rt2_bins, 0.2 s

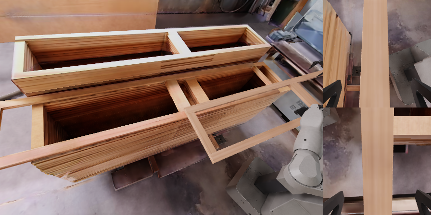R 448 -728 1041, 10 24 -97, 94 -34 1, 90. L 333 -80 1029, -22 -59 -78, -94 34 0, 89. Base. Camera 696 1097 1775, 32 -48 -82, -66 -73 17

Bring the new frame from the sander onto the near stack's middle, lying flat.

0 125 123 112 127 128 127 0 127 123 107 127 129 127 1 128 128 128
